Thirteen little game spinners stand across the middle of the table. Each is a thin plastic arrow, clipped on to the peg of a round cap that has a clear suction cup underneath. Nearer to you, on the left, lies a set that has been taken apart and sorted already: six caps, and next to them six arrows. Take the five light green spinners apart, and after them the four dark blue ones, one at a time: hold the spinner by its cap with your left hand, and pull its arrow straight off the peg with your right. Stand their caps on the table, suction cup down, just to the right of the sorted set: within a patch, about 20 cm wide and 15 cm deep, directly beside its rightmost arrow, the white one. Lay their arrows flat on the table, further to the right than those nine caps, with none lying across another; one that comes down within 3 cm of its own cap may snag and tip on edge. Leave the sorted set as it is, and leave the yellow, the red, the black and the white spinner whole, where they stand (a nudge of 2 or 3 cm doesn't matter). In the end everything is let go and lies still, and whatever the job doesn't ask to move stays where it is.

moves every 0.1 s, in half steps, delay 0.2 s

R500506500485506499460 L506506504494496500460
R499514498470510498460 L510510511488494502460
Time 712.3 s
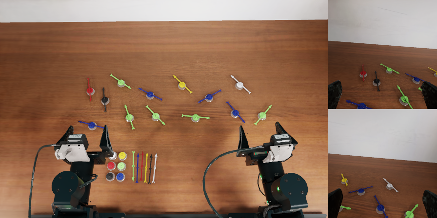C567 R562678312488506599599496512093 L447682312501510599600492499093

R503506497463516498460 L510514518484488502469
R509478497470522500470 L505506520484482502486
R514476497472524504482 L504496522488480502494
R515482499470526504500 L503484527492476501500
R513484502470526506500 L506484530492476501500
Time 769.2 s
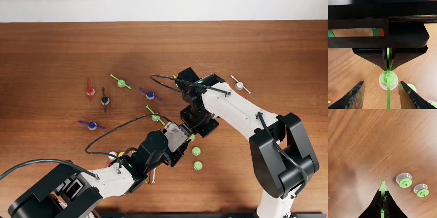C567 R523713318495599489565495424003 L516709314564551557567499425039

R493458517512500504498 L521488512
R493460517512500504498 L519490510
R493460517512500504498 L519490510
R493460517511500507498 L519490510
R493466515510500505498 L513492508
R497480510505500502498 L508494506
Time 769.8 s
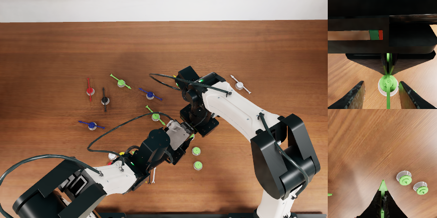C567 R522711319494599491565497424003 L517709315565550557567499425039

R501494504 L505498502
hold
hold
hold
hold
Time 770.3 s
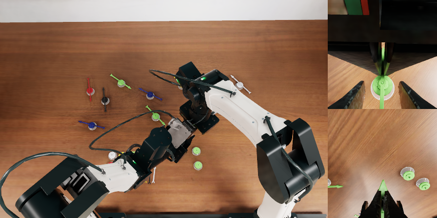C567 R521707320492600494565501424003 L518708316565549558566500425039

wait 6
L501498504501500497500
L504494505503502497500
L503498503
hold
hold
hold
hold
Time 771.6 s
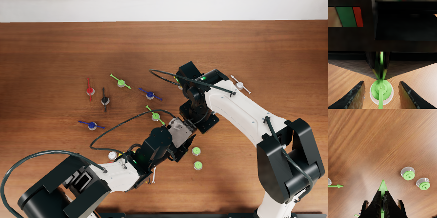C567 R521707320492600494565501424003 L519707317566547558566500425039

L500500500499500498460
L498500501499500498461
L498500501499500498477
L499500498497500499477
L501500497497500499477
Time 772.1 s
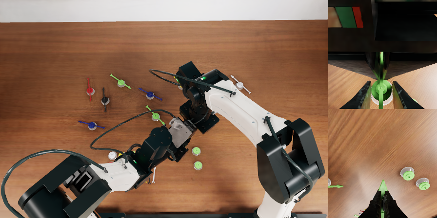C567 R521707320493600494565500424003 L519707317566547558566500425023

R500496500
R500490500
R498490501
R498488501
R498484501
R496482501
R496482499
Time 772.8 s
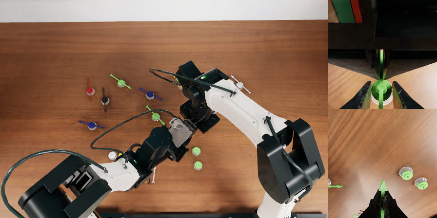C567 R522706320494600494565499424003 L520707317567547558566499425023

R497484499
R497486499
R496488499
R497492499
R497492497
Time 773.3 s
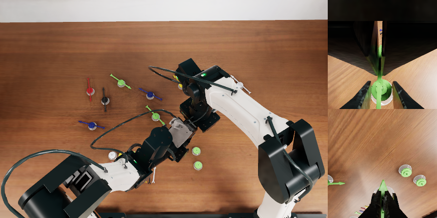C567 R521704320494600494565499424003 L519707317567547557566499425023

R497492497
R497492499
R497494499
R497494499
R497494499
R499494498
R500494500
R500494500
hold
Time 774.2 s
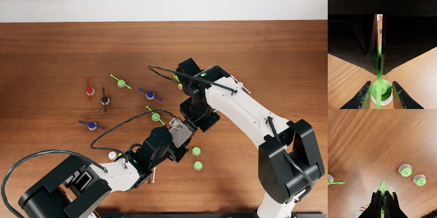C567 R521703320493600494565500424003 L519707317567547557566499425023

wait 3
R504500501 L497502497
R511500500 L497502497
R520500508 L491502493
R531500517 L488504489
R545500531 L481504483
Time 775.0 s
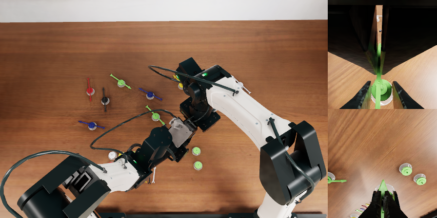C567 R522702321493600495565501424003 L519707316567547558566499425023

R553500543 L476504479
R565506528502486499497 L483506476499504503490
R578520504499474498497 L493508475499506503490
R570526488497470497497 L499510479497506503490
R571528473497466497497 L503512473498506505490
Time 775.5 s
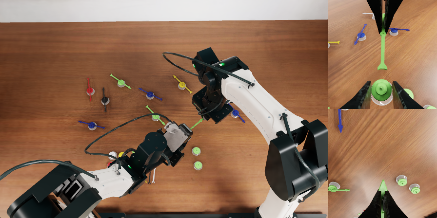C567 R533701326492600495567501426003 L516706313567547558566499425023

R573528466499464498497 L510510467498508505490
R579528459499464498497 L512512462499508504490
R581530459499464496497 L513514457498506505490
R580532457499462496497 L516516454497504503490
R580534457499462496497 L516514456497504503490
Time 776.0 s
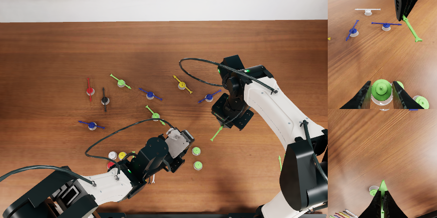C567 R547704319492599493579502439003 L518708307569550553561500421023

R581534454498460494497 L514518455
R581534453498460494497 L514518455499500503490
R578534451498460494497 L514518455497500503490
R580536451498460494497 L513518459497500503490
R579538449496458495497 L514522461
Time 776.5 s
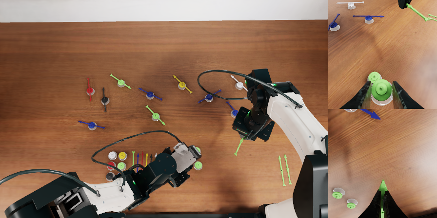C567 R562708311493599492590503456003 L522710296571551549557500418023

R578538449496460495497 L512526462498500505490
R575542448497458497497 L511532464496500506490
R574542446497456497497 L507534466496500506490
R566542447495458498497 L506534470496500506490
R554544454492458496497 L504536475498498505490
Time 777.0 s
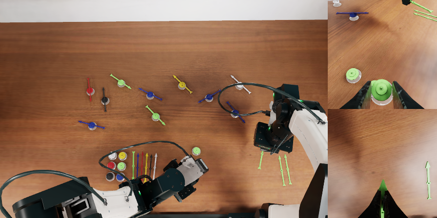C567 R577713303495600493597503475003 L527712288572552546554500416023

R541544460493458498497 L502536482498496505490
R532542463493462498497 L499536485498496505490
R522536467493470498497 L497530491498496505490
R514536474491480499497 L494532496
R507536478491490499497 L493534498
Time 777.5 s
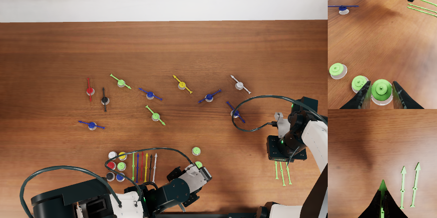C567 R585718298497600493600502496003 L528716284572553545554499416023

R503538480491496499497 L492538496
R500540475489498500497 L490538495498498507490
R500540475488500502497 L492536496
R500540475488500502497 L492534496
R500538475490500501497 L492534496
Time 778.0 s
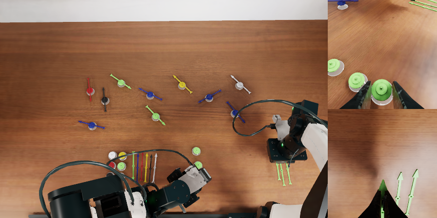C567 R586721299499600494600501501003 L528720284571553546554499416023

R499532473490500501497 L492528494
R500526475490500501497 L492522494
R500524477490502501497 L492518494
R498524477490502501497 L494516496
R498524477490502501497 L494516496
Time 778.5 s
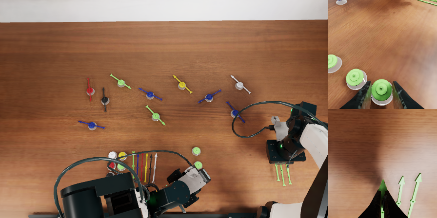C567 R586723298499600494600501502003 L528722284571554546554500416023

R500518481492502501497 L494516496
R500510489 L495512498
R501504496 L496506499
hold
hold
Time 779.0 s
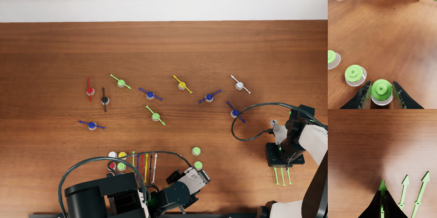C567 R586726296498599490600502501003 L528724284570555546555500416023

hold
hold
R500500500500500500521 L500500500500502500514
R500500500500500500521 L500500500500502500512
R500500500500500500514 L500502500500502500510
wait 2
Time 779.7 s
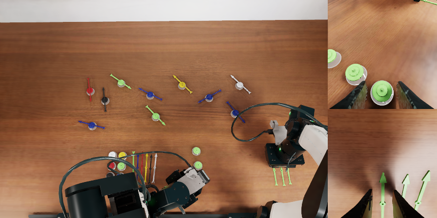C567 R586726295498599490600502501022 L527724284570555546555500416035

hold
R500480500 L496476495
R500460500 L493450492
R502460506 L493436505501486496500
R509462525509500497500 L501434521503468490500
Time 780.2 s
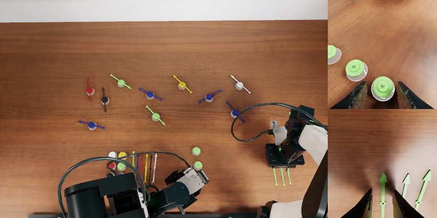C567 R585725293497599485600504501022 L525724283567559545555502416035

R509470526509500497500 L492456537502456493500
R507472521508500497500 L491452554503446490500
R507472521509500497500 L488446568504442488500
R508472523509500497500 L485446571505442485500
R508470523509500497500 L482448574505442485500
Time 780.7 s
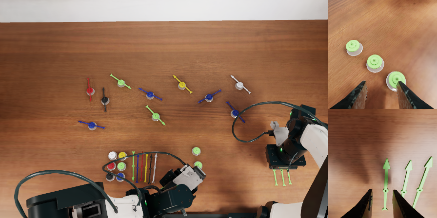C567 R585723293497599486600503501022 L520720287554562557571504429035

R508472523509500497500 L478452578506440487500
R508470523509500497500 L475452581506440487500
R507470521509500497500 L475454579505440485500
R507470521509500497500 L472460578506440487500
R508470523509500497500 L472466576505440490500
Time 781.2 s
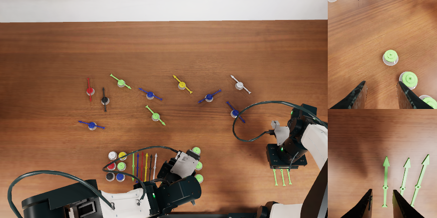C567 R585721293497599486600503501022 L514716299532562571590505456035

R508470523508500497500 L469470575506442492500
R508470523508500497500 L469470575507442489500
R507470521509500497500 L468472573507442489500
R507470521509500497500 L468472573507442489500
R507468519509500497500 L468472573509442490500
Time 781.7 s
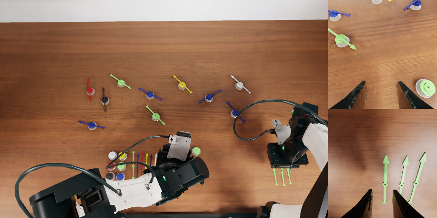C567 R585720293497599486600503501022 L507715311505564577599506489035

R507468521509500497500 L468472573509442490500
R507470521509500497500 L468474573509444490500
R507470521509500497500 L468474573511444490500
R507470521508500497500 L470476572511444490500
R507470521508500497500 L470478570511444490500
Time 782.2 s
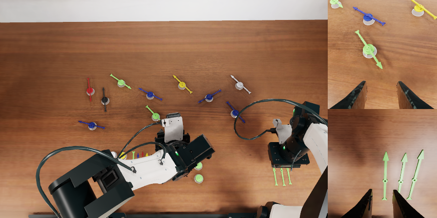C567 R585718293497599486600503501022 L500714323479566572597507523035

R507470521509500497500 L471478568514444491500
R507470519509500497500 L471480563514444491500
R507472519509500497500 L485480548516460490500
R507472521509500497500 L486482543516460490500
R507472519508500497500 L484484539511460496500
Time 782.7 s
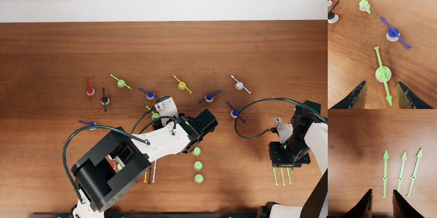C567 R585716293497599486600503501022 L493714333457567561585506553035

R507474519508500497500 L488486538513464495500
R507476521509500497500 L493494528515476495500
R507476519509500497500 L496496518513488495500
R507476519509500497500 L496500514512492498500
R507476519509500497500 L495504510509494501500
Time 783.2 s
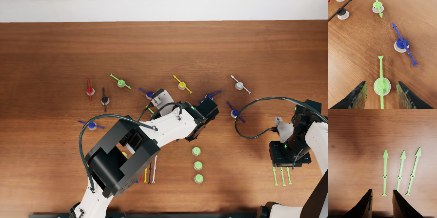C567 R585716294497599486600503501022 L491715336449567554575504566035

R505482515508500497500 L492508507508496504500
R503490508 L489512506506496504500
R501496502 L489508504504496505500
L486504503505496507500
L489500504504498505500
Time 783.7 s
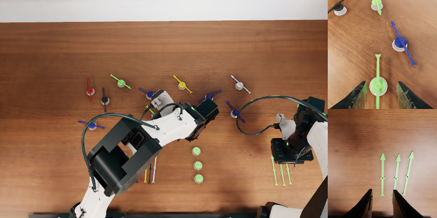C567 R586713296498599490600502501022 L492717337450567555574501567035

L489498504506498504500
L489498504505498507500
L489496504505498507500
L491496505504498505500
L493496505
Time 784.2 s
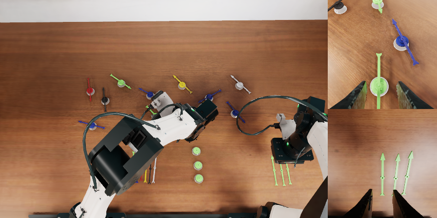C567 R586713296498599490600502501022 L491718337449566555574501567035

L495498504
hold
hold
hold
hold
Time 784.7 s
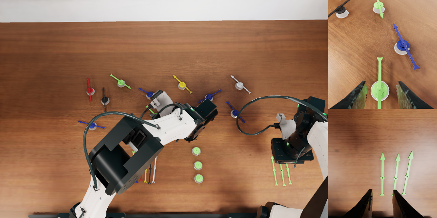C567 R586713296498599490600502501022 L491718337448564556574501568035

hold
L500512500500500500505
L499520498500500500505
L497526497
L494524496
L494520496
L494520496
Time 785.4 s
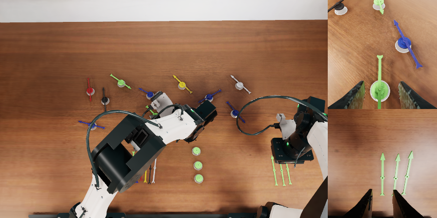C567 R586713296498599490600502501022 L490721337447564556574502568039

L497520497
L496518495
L497514497
L497512497
L497510497
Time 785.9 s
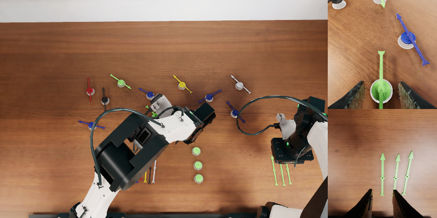C567 R586713296498599490600502501022 L490724337447564555573502568039

L497508497
L497504497
L497504499
L497504499
L497504499
hold
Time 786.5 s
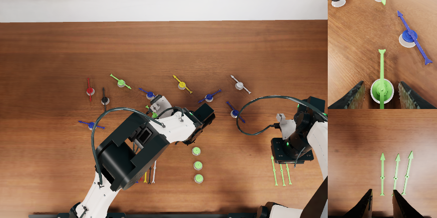C567 R586713296498599490600502501022 L490725337447564555573502568039

hold
hold
hold
L500500500500500500460
L500500500500500500460
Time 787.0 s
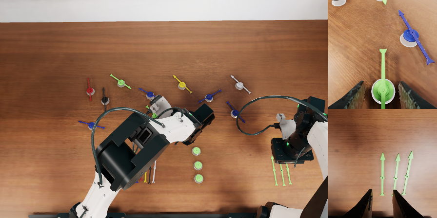C567 R586713296498599490600502501023 L490725337447564555573502568039

L500500500500500500476
L500500500500500500476
L500500500500500500476
R495494504496508499500 L500478500
R489486506494516500500 L500456500
R477484514494524500500 L506448500501514497490
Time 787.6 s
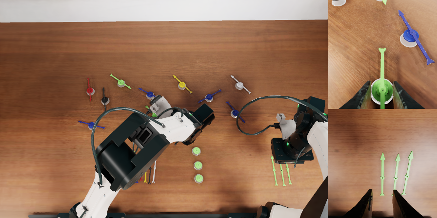C567 R586713296498599490600502501023 L490725337447564555573502568024

R462488520492526501500 L517442507504530494490
R447494525490528501500 L523440500504544494490
R438496528488532502500 L526446491498550501490
R430498531489534504500 L531458481494554506490
R425500533489536506500 L538466476493556505490
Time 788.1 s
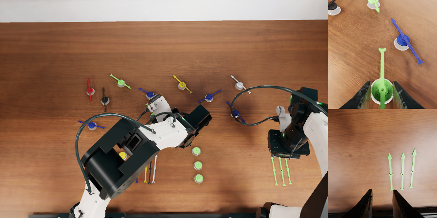C567 R580708300498599486599500487023 L490719336457563564582498557024

R421502534489536506500 L549470470493560505490
R418504533487536507500 L555470468492560503490
R418504531487536507500 L558474467492560503490
R418506531487536507500 L560476466494560502490
R417506529487536507500 L561478464496562501490
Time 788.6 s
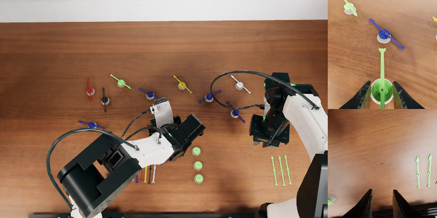C567 R567706308495598482595500470023 L495717332478564574596501528024

R416508527487536507500 L561478464496562501490
R416508525486536507500 L561480462496562501490
R416508525486536507500 L561480464496562499490
R414510526486534507500 L561480464496564499490
R415510524486534507500 L561480464497564497490
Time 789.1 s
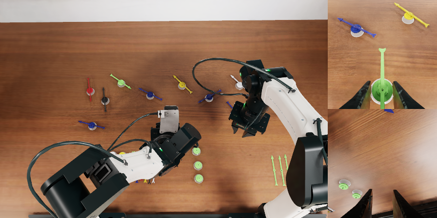C567 R552705316488597481588501452023 L502716327501564576600502496024

R414512520486534507500 L560480466497564497490
R416512519484534508500 L556480467497564497490
R419514516484532508500 L556478467499564496490
R424514512484532510500 L551478471500564494490
R430514506484532510500 L550478472500564494490
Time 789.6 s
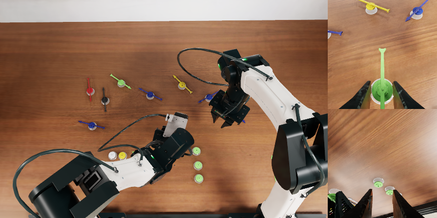C567 R538704324481596480577502436023 L509716321526567570593503463024

R434514504486532509500 L547476471500564494490
R442516499487524507500 L547472471502566493490
R447516495489514504500 L546468473501566491490
R456518488491508503500 L541462477503552490490
R460520482492504503500 L536456481502538489490
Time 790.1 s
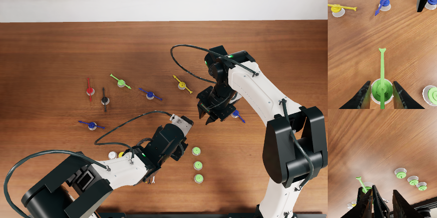C567 R528704325475594479566501425023 L512717318545569557577502436024

R466520480494502502500 L533450484502526489490
R471522476494500500500 L526448491504518488490
R476522473492500501500 L528446496504514488490
R479522469492500501500 L527444499504512488490
R479522469492500501500 L529442503506510487490
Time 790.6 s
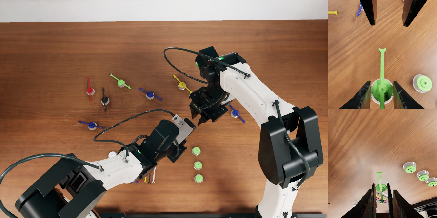C567 R523704324474594480565502424023 L513716316551570550569501427024

R481518471492500501500 L530438508507510485490
R485516476492500501500 L532442508507508485490
R490514478494500502500 L530448506506508487490
R491514480494500502500 L530450506506508487490
R491514480494498502500 L530450506508508487490
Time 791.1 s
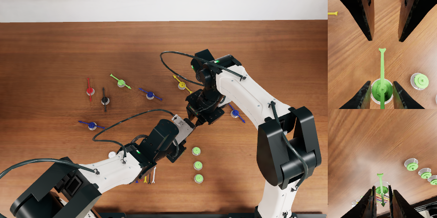C567 R521705323474594479564501423023 L513715315551571549568501427024

R491512480494498502500 L530448506508508487490
R492510484 L527458503506508487490
R495506491 L517476500502508493490
R499502496 L509494497
L505498496
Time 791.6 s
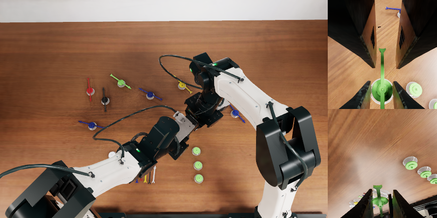C567 R520707321473594477565500424023 L516709317556566550567500426024

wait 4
R500496500
R500494500
R500494500
R500494500
R500494500
R500494500
R498494501
R499496503
hold
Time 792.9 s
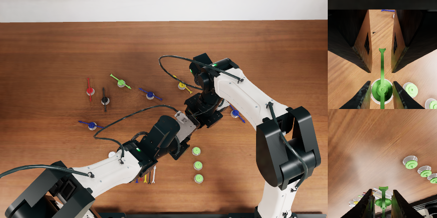C567 R520707320473593477565500424023 L517708316557566549565499424024

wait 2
R501498502500500500477
R501498502500500500477
R499498503500500500494
R499498503
R499498504
